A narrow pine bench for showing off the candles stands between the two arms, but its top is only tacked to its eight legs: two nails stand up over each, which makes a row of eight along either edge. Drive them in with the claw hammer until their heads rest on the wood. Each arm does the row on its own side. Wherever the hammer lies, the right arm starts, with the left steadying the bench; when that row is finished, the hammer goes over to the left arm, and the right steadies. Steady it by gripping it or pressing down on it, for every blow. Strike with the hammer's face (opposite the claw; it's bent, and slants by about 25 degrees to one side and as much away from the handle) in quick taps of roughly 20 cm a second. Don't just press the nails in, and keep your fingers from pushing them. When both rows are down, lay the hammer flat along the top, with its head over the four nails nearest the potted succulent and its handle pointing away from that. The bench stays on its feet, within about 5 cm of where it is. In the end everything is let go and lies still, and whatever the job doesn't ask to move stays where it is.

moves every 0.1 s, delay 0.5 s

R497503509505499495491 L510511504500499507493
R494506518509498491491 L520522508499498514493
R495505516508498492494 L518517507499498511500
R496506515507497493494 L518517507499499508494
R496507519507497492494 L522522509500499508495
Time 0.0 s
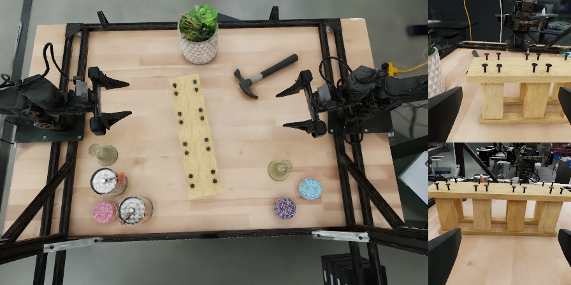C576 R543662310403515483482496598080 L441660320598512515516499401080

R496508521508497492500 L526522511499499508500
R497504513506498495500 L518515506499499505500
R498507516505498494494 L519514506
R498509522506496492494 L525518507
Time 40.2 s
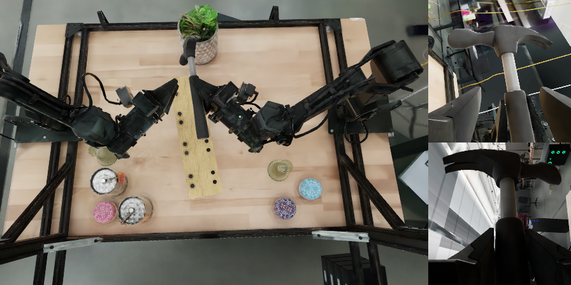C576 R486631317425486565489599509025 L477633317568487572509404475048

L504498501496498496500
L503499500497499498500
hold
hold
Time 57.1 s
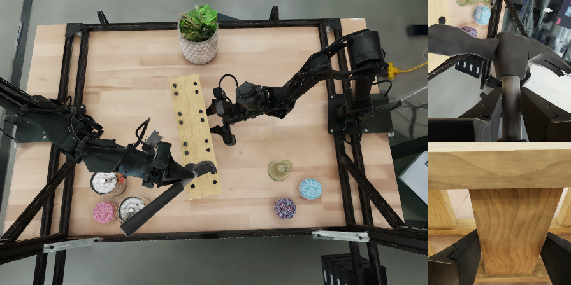C576 R487690309409537482481501598044 L486643265593532482536409520015

L495529508
L494533506
L500501499
L505473494
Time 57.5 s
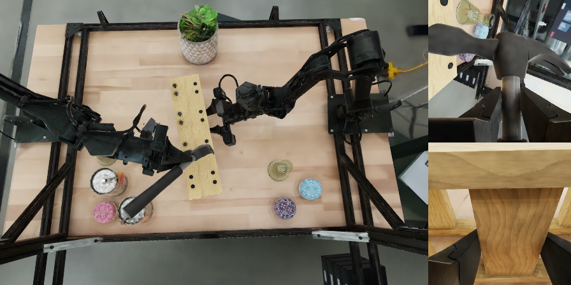C576 R487690309409537482481501598044 L485645273594531486533409524015

L503489498
L497518503
L494534506
L500502499
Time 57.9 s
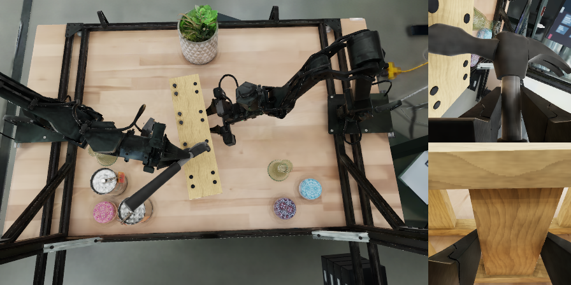C576 R487690309409537482481501598044 L483652276595529487531408526015

L506473494
L503489498
L497517503
L494535507
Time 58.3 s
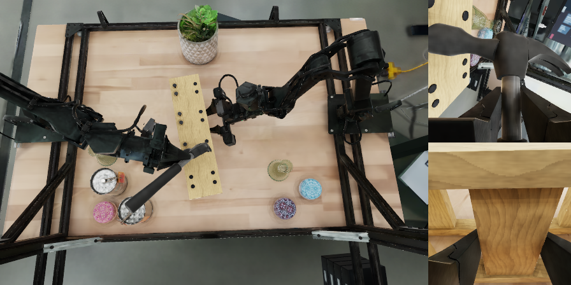C576 R487690309409537482481501598044 L483652276595529487532409525015

L500500500
L506467494
L504466507
L498475523
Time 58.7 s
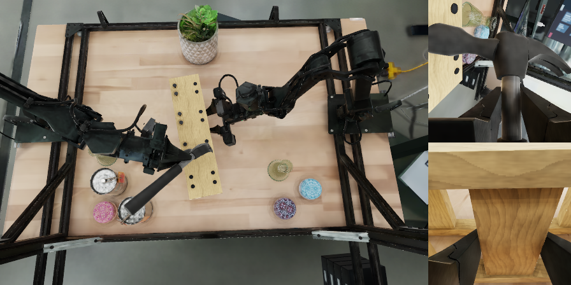C576 R487690309409537482481501598044 L484650275595529486532409525015

L495507522
L494528511
L493533504
L500500499
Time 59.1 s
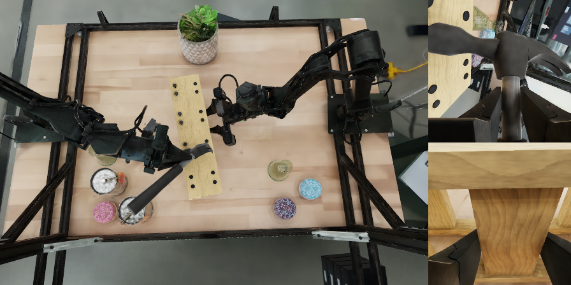C576 R487690309409537482481501598044 L484649275594531487533409525015

L506471494
L504488498
L497516503
L494534506
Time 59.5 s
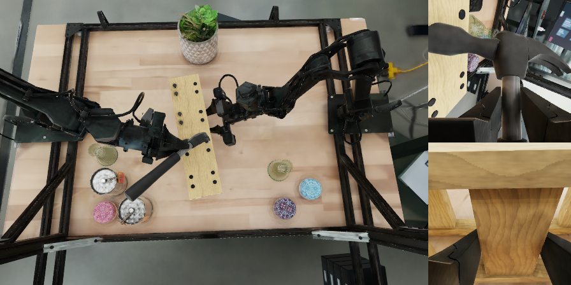C576 R487690309409537482481501598044 L482651282595529487532409526015

L500502500
L506471494
L503487497
L497517503
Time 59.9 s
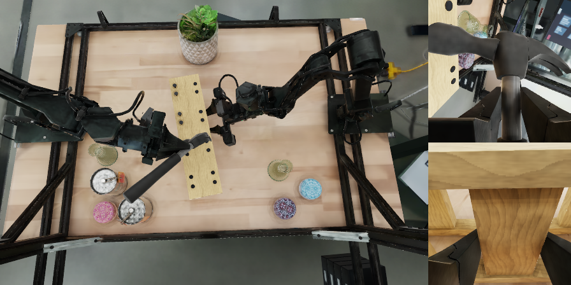C576 R487690309409537482481501598044 L483649281595529486532409525015

L494536507
L500500500
L505467494
L504468510500497500490
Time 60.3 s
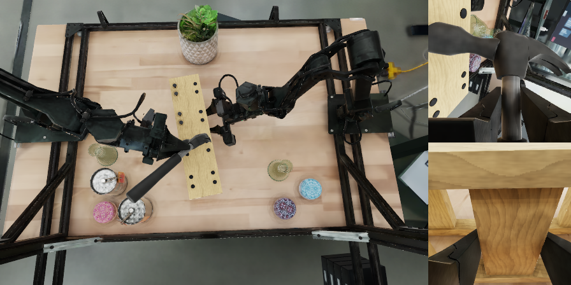C576 R487690309409537482481501598044 L483649281594530486533409525015

L499483529500493500490
L498498526500494501490
L497498521500496500490
L497496523500496500490
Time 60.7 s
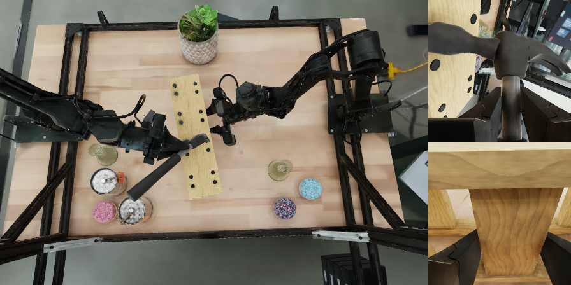C576 R487690309409537482481501598044 L482652282594530487533409525015

L498496522500495500490
L499497516500496500490
L496513508
L494529507
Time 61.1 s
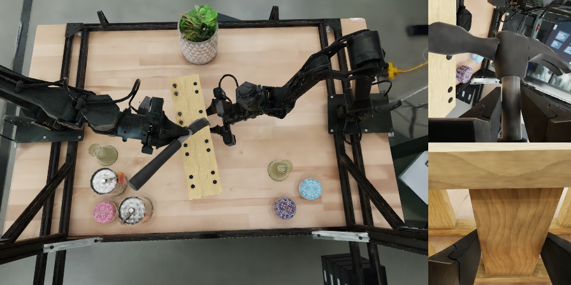C576 R487690309409537482481501598044 L482646289595531493531409527015

L493534505
L500501500
L506472495
L503488498
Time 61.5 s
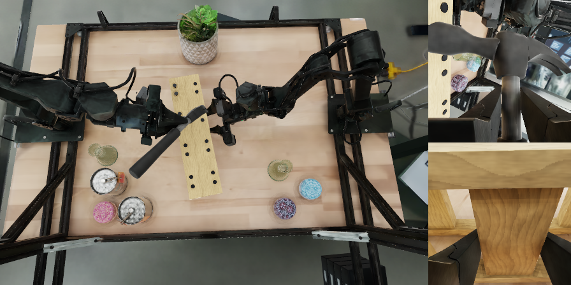C576 R487690309409537482481501598044 L481645297595530498530409529015

L497517503
L494534506
L500502499
L506472495
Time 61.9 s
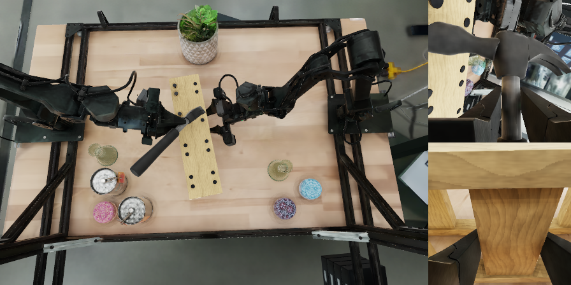C576 R487690309409537482481501598044 L480651298595531498530409529015

L503489498
L497517503
L493535506
L500500499
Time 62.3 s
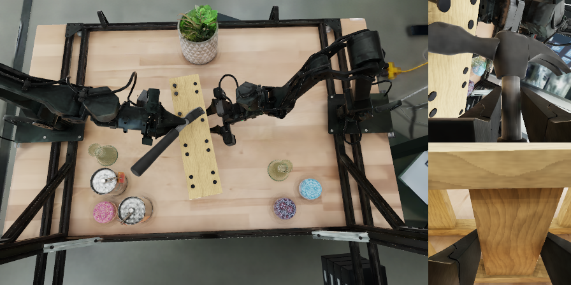C576 R487690309409537482481501598044 L480653298596529498529409529015

L507467495
L506457495
L502462498
L500481501
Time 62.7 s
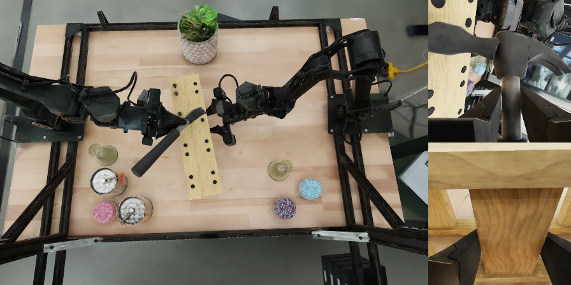C576 R487690309409537482481501598044 L480653298596530498529409529015

L500494501
hold
hold
hold
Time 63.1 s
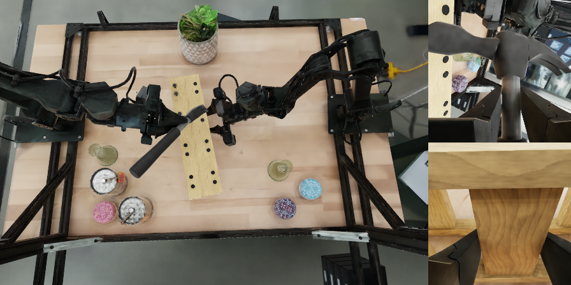C576 R487690309409537482481501598044 L481644296595530498530409529015

hold
hold
hold
hold
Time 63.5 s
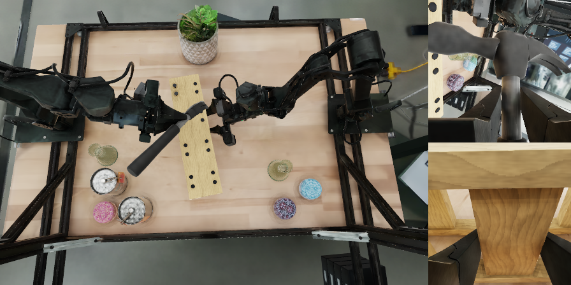C576 R487690309409537482481501598044 L482641297595531498530409529015

L499511500499500497490
L499523500497499494490
L496533502498499496490
L494536504
L494532505
L500499500
L507466495
L504465509
L497482524
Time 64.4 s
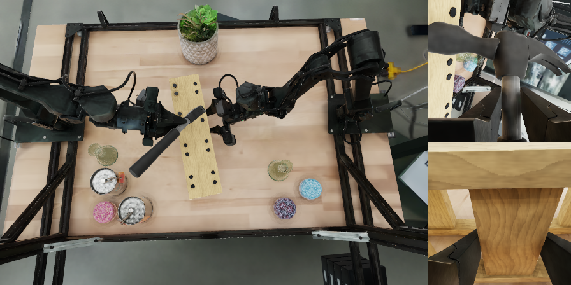C576 R487690309409537482481501598044 L480650297597525498525408532015

L493512522
L492530510
L493533504
L500501500
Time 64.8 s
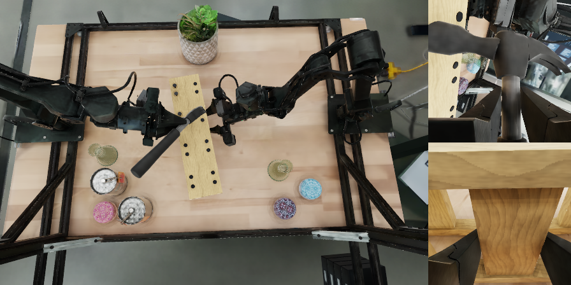C576 R487690309409537482481501598044 L481648298597526498525408531015

L507473495
L504490498
L496519503
L492535506
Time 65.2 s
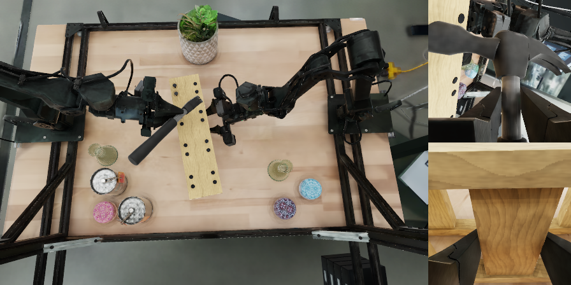C576 R487690309409537482481501598044 L478651304597525498524408532015

L500503499
L507473494
L503490498
L496517503
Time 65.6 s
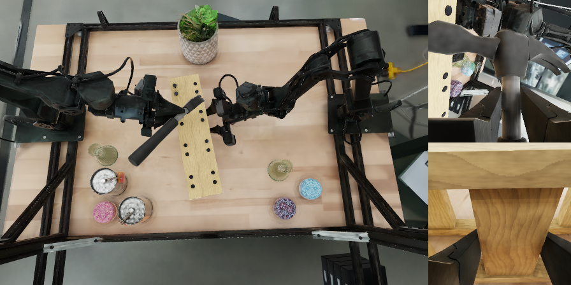C576 R487690309409537482481501598044 L479649304597525498524408532015

L493535506
L500500500
L507467495
L505468511500496500490
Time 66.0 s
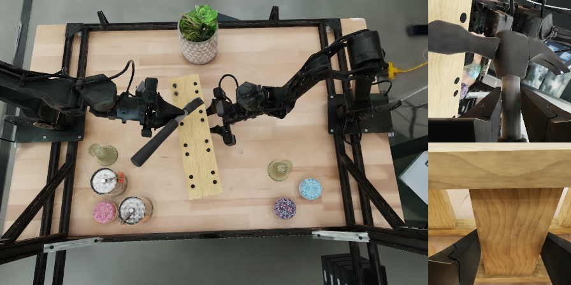C576 R487690309409537482481501598044 L479650303597526498525408531015

L500483528499493499490
L498498526499494500490
L498498521500495500490
L497496523500495500490
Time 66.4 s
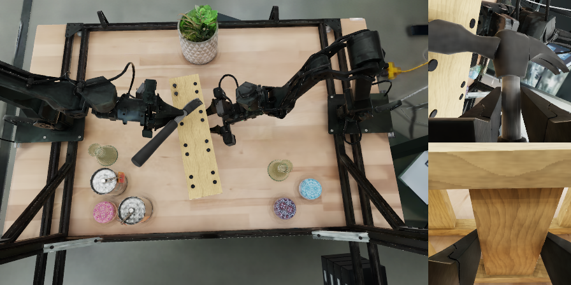C576 R487690309409537482481501598044 L479653304597526498525408532015

L498496522500495500490
L499497516500497500490
L496513508
L493528506
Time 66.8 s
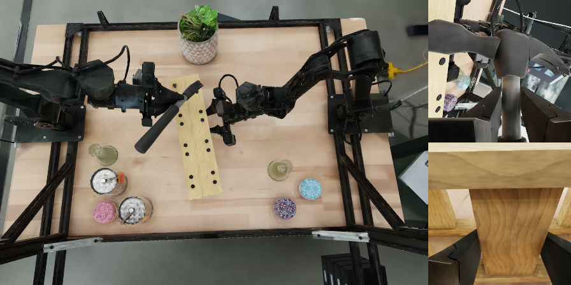C576 R487690309409537482481501598044 L479647312597526505522409534015

L492534504
L501502499
L508471496
L504488498
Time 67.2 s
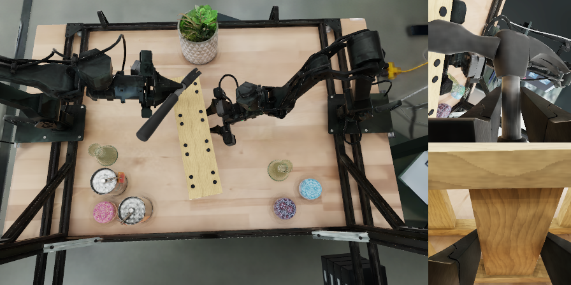C576 R487690309409537482481501598044 L478646320596525510520409536015

L496518502
L492536504
L500502500
L507472496
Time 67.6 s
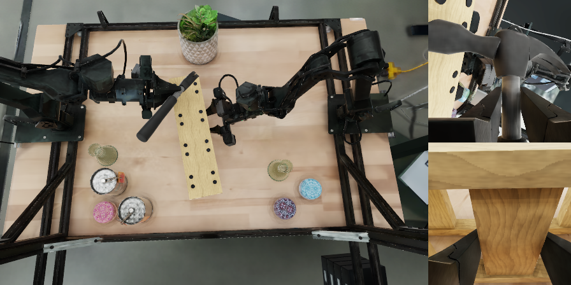C576 R487690309409537482481501598044 L477651320596525510521409535015

L503489498
L496518502
L492535504
L500500500
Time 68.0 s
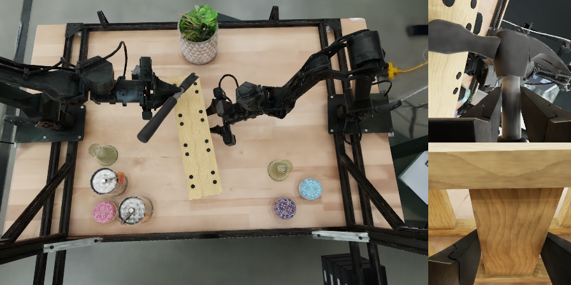C576 R487690309409537482481501598044 L476653320597524510519408535015

L507468496
L505466509
L499479524
L494509521
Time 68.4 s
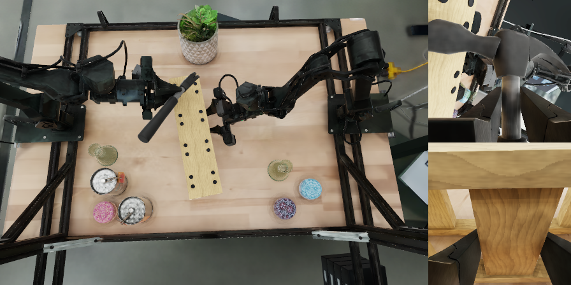C576 R487690309409537482481501598044 L476654320596524510519408535015

L493528508
L493533502
L500502500
L507473497
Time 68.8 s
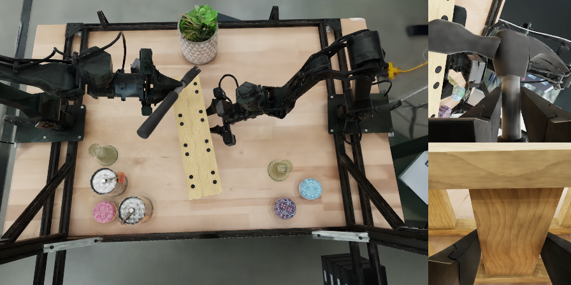C576 R487690309409537482481501598044 L477646323596525510520409536015

L504489498
L496518502
L492535504
L500503499
